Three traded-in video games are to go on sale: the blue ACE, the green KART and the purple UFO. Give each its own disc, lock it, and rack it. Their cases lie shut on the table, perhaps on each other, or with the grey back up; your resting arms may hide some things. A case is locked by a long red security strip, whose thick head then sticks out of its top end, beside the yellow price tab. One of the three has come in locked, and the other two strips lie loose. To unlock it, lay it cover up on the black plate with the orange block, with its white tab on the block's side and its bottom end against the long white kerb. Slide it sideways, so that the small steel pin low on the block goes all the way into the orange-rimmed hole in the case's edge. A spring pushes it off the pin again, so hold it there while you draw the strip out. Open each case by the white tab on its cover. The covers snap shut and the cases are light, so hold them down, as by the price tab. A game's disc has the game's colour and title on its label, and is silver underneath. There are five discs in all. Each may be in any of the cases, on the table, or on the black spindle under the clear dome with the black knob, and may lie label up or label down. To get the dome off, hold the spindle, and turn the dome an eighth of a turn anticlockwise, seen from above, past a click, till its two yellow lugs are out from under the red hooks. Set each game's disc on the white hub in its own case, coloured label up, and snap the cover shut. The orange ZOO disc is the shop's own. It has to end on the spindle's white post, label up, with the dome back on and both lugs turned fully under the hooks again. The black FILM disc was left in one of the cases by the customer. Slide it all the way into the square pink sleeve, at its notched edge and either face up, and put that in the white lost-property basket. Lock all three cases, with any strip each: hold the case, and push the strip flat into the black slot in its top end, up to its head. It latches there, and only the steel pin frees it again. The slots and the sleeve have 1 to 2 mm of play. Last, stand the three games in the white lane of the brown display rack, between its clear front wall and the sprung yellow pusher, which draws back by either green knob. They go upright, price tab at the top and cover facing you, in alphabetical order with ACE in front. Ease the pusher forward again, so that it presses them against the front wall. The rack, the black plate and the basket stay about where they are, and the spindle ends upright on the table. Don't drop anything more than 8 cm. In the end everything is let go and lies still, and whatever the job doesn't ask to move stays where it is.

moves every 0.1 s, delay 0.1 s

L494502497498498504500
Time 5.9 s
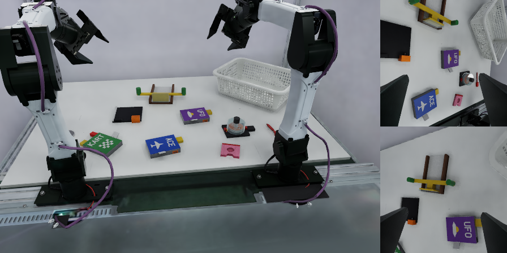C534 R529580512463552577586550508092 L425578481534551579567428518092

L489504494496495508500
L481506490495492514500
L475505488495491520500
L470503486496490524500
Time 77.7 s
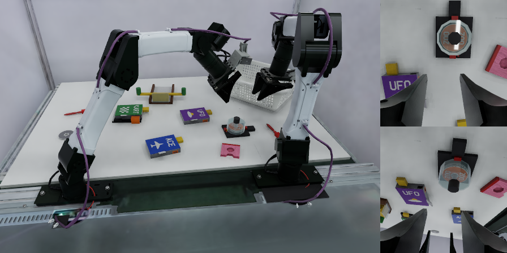C534 R563619471483598503519506402045 L538617468563576516521503402045

R502547501497502503500 L542521498502505489500
R502547499496502503500 L537528497501505491500
R501542499497502503500 L530531495500504494500
R499534499498501503500 L522529495500504495500
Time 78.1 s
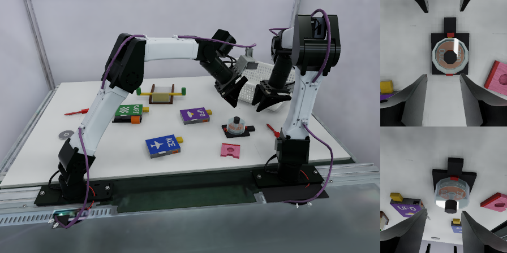C534 R564631470482598500517503402045 L545622468567573514519502402045

R498527498498500503500 L519524497500503495500
R498521498498500503500 L517519497500503495500
R498519496497500503500 L517515498500503495500
R498517494496501502500 L515513497500503495500
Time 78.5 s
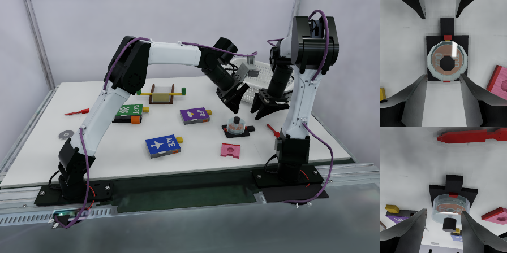C534 R564639470482598501517504402045 L546627467567573514519501402045

R498516493496501502500 L514512496500503496500
R498514493495501502500 L513512496500503496500
R498514492495501502500 L513511496500503496500
R498514492495501503500 L513511496500503496500
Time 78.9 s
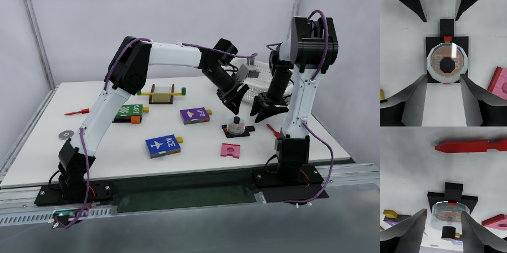C534 R564642470482598501518504402045 L546628467567573513519501402045

R498513491495501503500 L513511495500503497500
R498510492495501502500 L513510496500503497500
R498507493495501502500 L513510496500503496500
R498506493496501502500 L513510496500503496500
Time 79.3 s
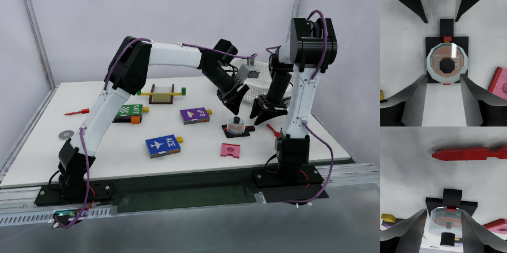C534 R564644470481598500517503402045 L546628467567573513518501402045

R498505492495501502500 L513509496500503496500
R498505492495501502500 L511508496500502497500
R498504492495501502500 L509506497
R498503493496501502500 L505502499
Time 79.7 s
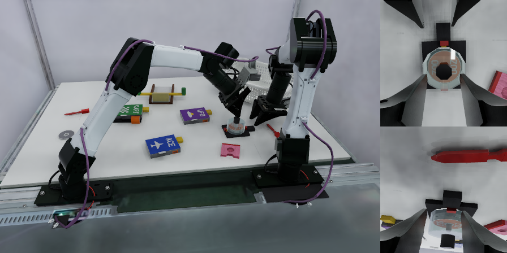C534 R564645470481598499517503402045 L549631466569572511517500401045

R499501495 L502498502
R500500496 L500497502
R500499497 L499498502
R500500497 L498499501
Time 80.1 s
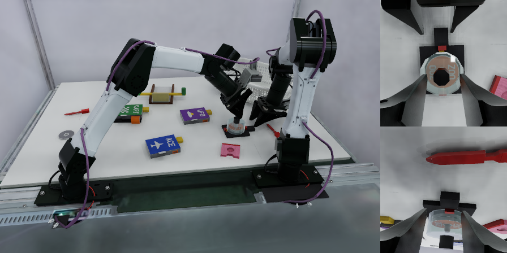C534 R564646469480598498517501401045 L550631466570570511516500401045

R500500498 L498499501
L498499501
L498499501
L498499501
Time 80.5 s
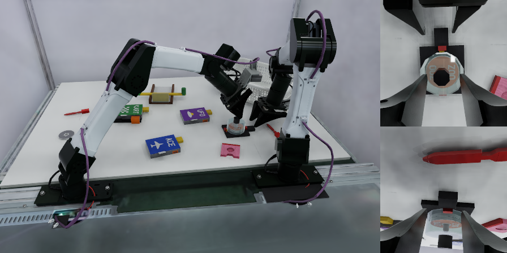C534 R564646469479598497517500401045 L550631466570570511516500401045

L498499501
L498499501
L498499501
L498499501
R497505500500499500500 L497504502
R495508499500498501500 L497509503501500500500
R493511499 L497512504
R494509502 L499507505
R495507505503498501500 L502502506503500498500
R496506507504498500500 L503502506503500498500
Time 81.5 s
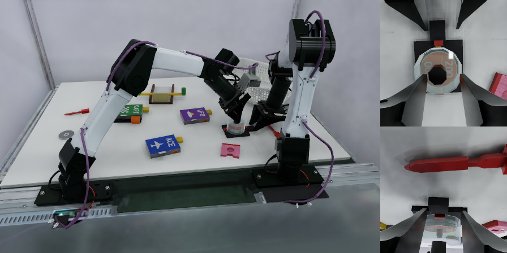C534 R563649466479597493517497401045 L549635465569572510516499401045

R496507506503498500500 L502506505
R496508505503499500500 L501507505
R496507505503499500500 L501507505
R496505505503499500500 L502505505
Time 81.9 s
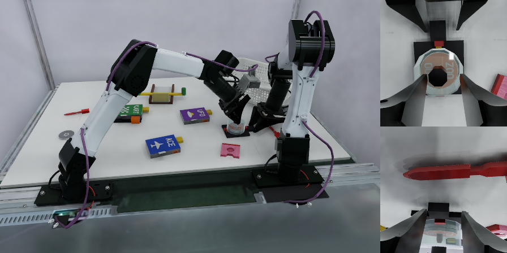C534 R563651466478597493517497401045 L549637465569572510516499401045

R496502506503498500500 L502501506
R496501507503498500500 L503500506
R497501506503499500500 L502500505
R497501506503499500500 L502500505
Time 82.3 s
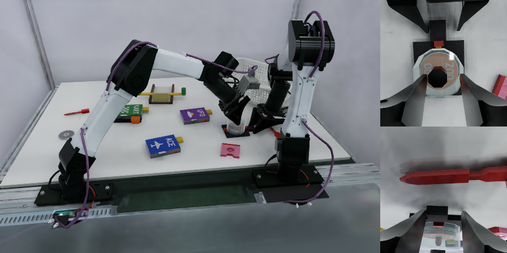C534 R563651466478597494517497402045 L549638465569571511516499401045

R497500506 L501501505
R498500504 L500502504
R499500502 L500502502
L499503501
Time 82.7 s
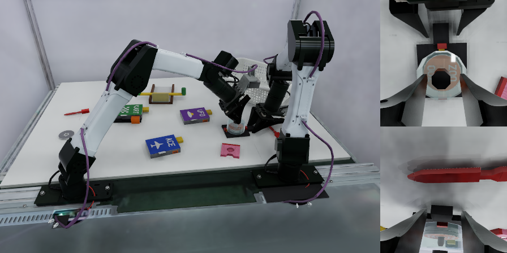C534 R562651467478598495518500402045 L549637466570570512516500401045

L500503500
L499504500
L499503499
L499502500
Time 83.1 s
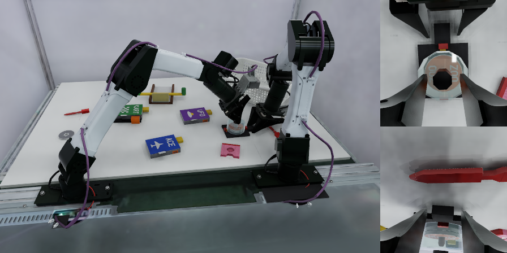C534 R562651467478598496518500402045 L549637466570570512516501401045

hold
hold
hold
R501500500500500500460 L500500500500500501460
R501500500500500500460 L500500500500500501460
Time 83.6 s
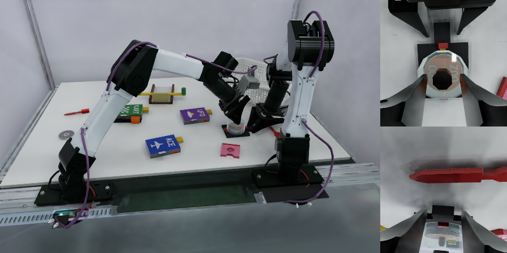C534 R562651467478598496518500402038 L549638466570570512516501401038

R501500500500500500468 L500500500500500500469
R501500500500500500477 L500500500500500500479
R501500500500500500477 L500500500500500500479
R501500500500499500477 L500500500500500500479
L500499502500495500490
L501499504500490500490
L500499506500483500490
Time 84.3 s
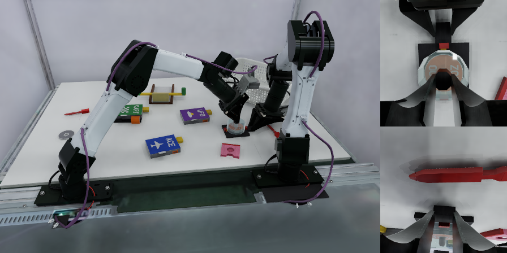C534 R562651467478597496518500402023 L549638466570571512517501401022

L500498506500478499490
L499499506500473499490
L497499506500471499490
L497499505500469498490
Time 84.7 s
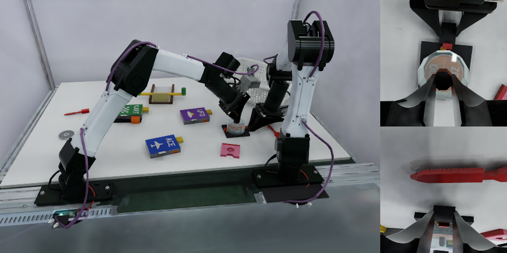C534 R562651467478597496518500402024 L549638467567571522531500405022

L496499505500468498490
L495500504499468498490
L494500504499468499490
L493501503499469499490
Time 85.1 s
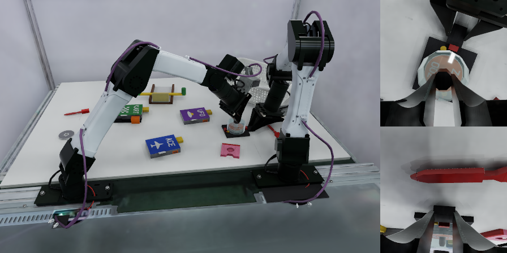C534 R562651467478597496518500402024 L549638468559571538554501416022

L493501502499469499490
L494501501500472499490
L495501501500475500490
L496500500500479500490
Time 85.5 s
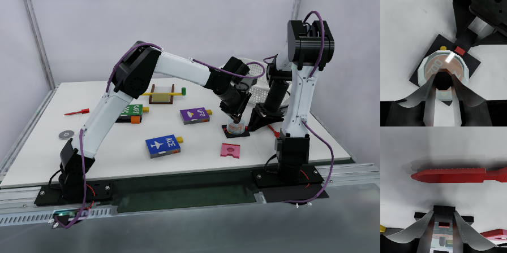C534 R562651467478597496519500402024 L548638468548571551573500431022

L497500500499481500490
L498497499500486500490
L499494499500490500490
L499491498500494500490
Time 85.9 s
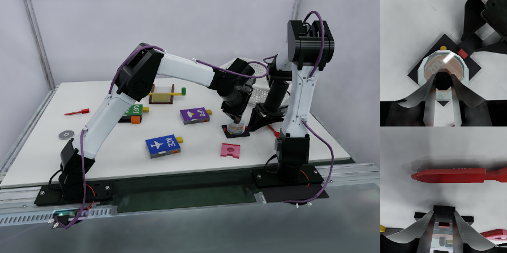C534 R562651467478597496519500402024 L547638469541571557582500442022

L500489498500496500490
L500488498501497499490
L501488498501497499490
L501489499501497499490
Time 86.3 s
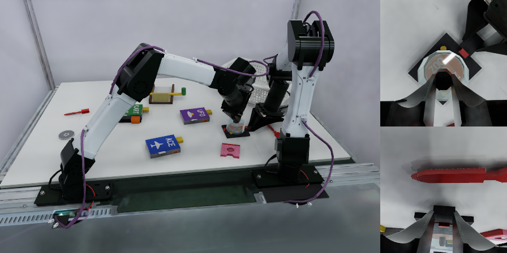C534 R562651467478597496519500402024 L547637469539572558583500444022

L501489499501497499490
L501490498
L502491499
L502491499
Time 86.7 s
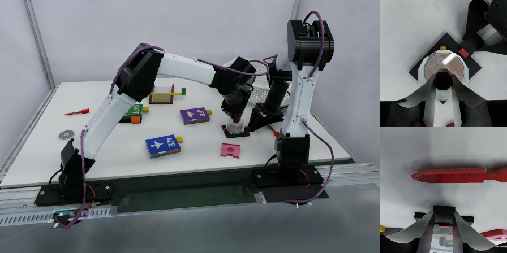C534 R562651467478597496519500402024 L547637468538572558583500445022

L502491499
L502493498
L502496498
L502496498
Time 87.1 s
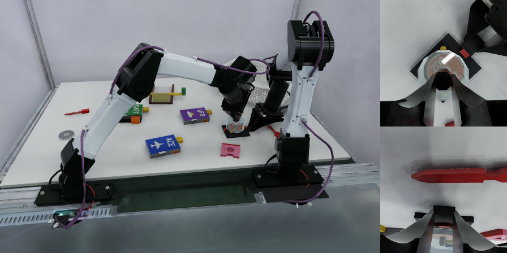C534 R562651467478597496519500402024 L547636468537572559584501446022

L502496500
L501496501
L501496501
L501496501
L501496501
L501496501
L501496501
L501496501
L501496501
L501496501
L501497501
R500500500500501500523 L501497501
R500500500500501500523 L501497501
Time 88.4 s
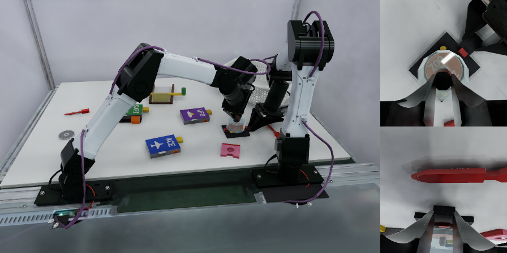C534 R562651467478597496519500402024 L547636468537572559584501446022

R500500500500501500521 L501497500
L500497500
L500498500
L500498500
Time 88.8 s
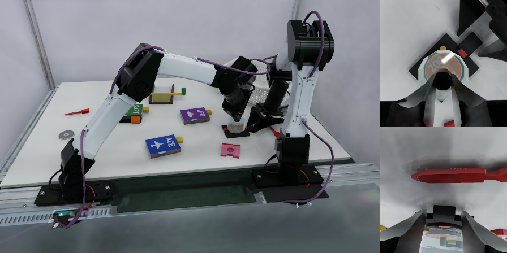C534 R562651467478597496519500402045 L547636468537571559584500446022

L500498500
R500495502502500499500 L498494499500501501490
R500489504505500499500 L496490498499501502490
R501480506508500499500 L496482498
R502471508511500499500 L496476497
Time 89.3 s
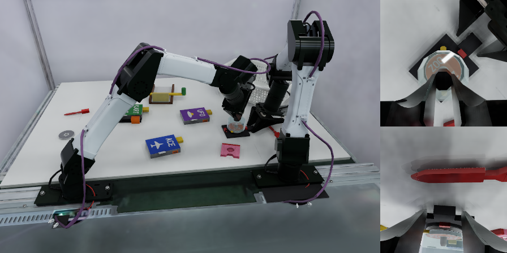C534 R562651468478597497518501402045 L547635468538571559584500446022

R504464507511500499500 L489469499499500502490
R506463503509500499500 L482466499498499503490
R505470502506500499500 L471467501497498503490
R506477503505500499500 L464467503497498502490
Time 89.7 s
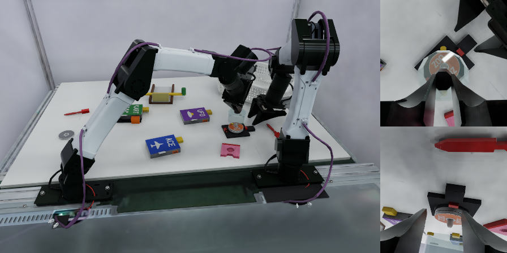C534 R562643470479597507518511402045 L546625468538570560584500447022

R505484503504500500500 L463476504497498502490
R504488503 L456486504497497504490
R504490502 L453498502496497505490
R503490503503499499500 L449506500495498507490
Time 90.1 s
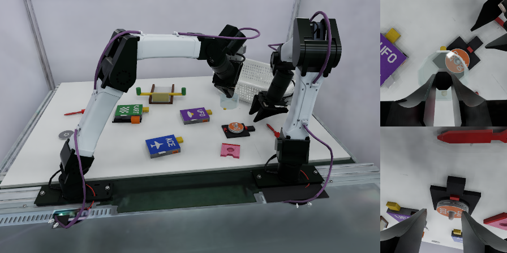C534 R563640470479597507517511402045 L537611471538568562587497450022

R503490503503499499500 L463509498495499506490
R503490503504499499500 L466506499496500505490
R503492503503499500500 L463507500496499505490
R502495501 L453510499495499506490
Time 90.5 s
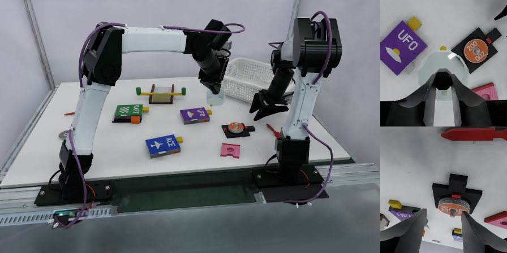C534 R563638470479597509517513402045 L525609472535570562588497453022

L464509500496499504490
L463507502497499503490
L462509501497499503490
L456512500496500504490
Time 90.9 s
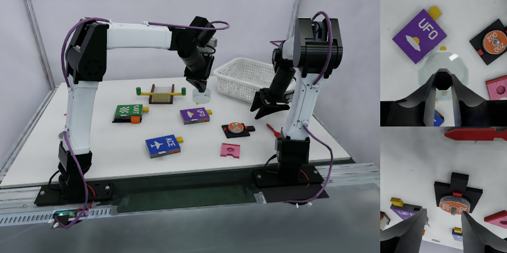C534 R564637471479597510518514403045 L512608473532571563590498457022

L467510500497500503490
L467508504498500503490
L466510503498500503490
L459514501497500503490
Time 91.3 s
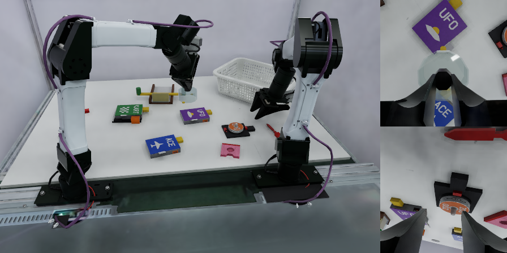C534 R564637471479597510518514403045 L500607473529572563591498459022

L467513501497500503490
L466511503498499502490
L467512503
L460517501497500502490
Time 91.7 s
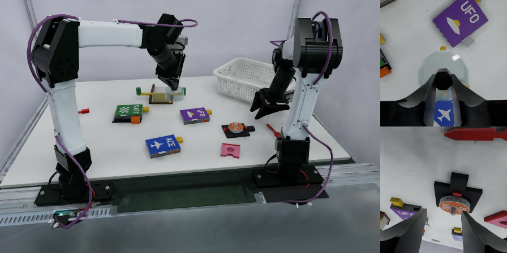C534 R564637471479597510518514403045 L488607474527572564593499462022

L468515502497500502490
L468513503497500502490
L468514503497501502490
L461517502497501502490
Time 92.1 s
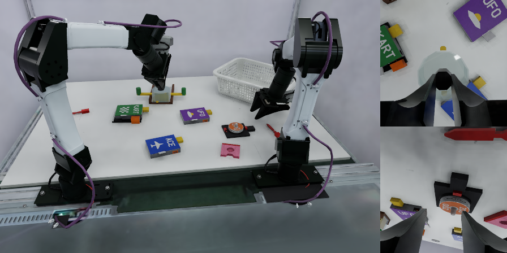C534 R564637471479597510518514403045 L477608475525572565594499465022

L468516501497501502490
L468515502498501502490
L469516503498502501490
L463519502497501501490
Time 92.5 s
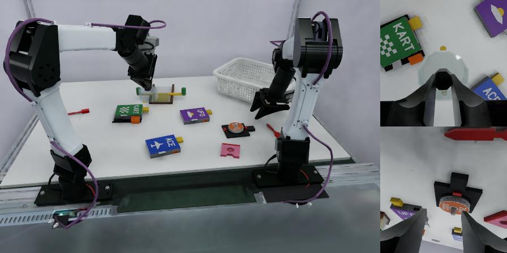C534 R564637471479597510518514403045 L465608476522572566595500469022

L469518503497501501490
L470517503498501501490
L471518503498502501490
L464520502498502501490
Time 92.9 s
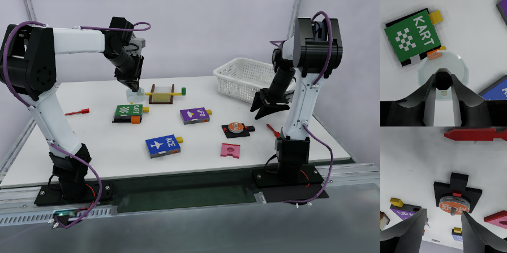C534 R564637471479597510518514403045 L453610478520571567596500472022

L470518503
L472518503498502500490
L472519504499503500490
L465522503499502500490
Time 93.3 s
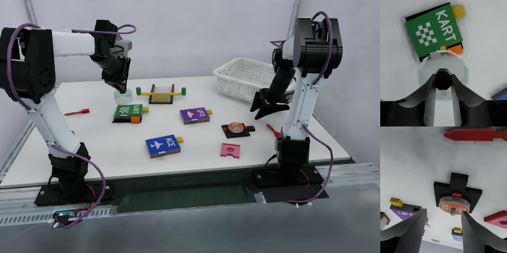C534 R564637471479597510518514403045 L441612479517571569597501475022

L471519502
L473519503499502500490
L473520505500503499490
L467524505500502499490
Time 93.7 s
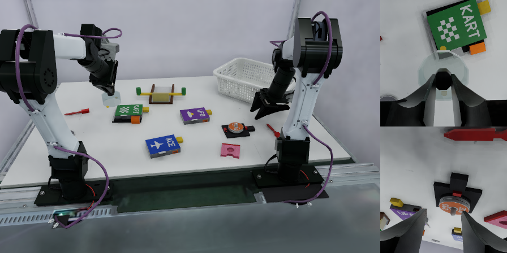C534 R564637471479597510518514403045 L430615480514570570598502479022

L472522504
L475525505499502499490
L475530506499503499490
L470537506499502499490
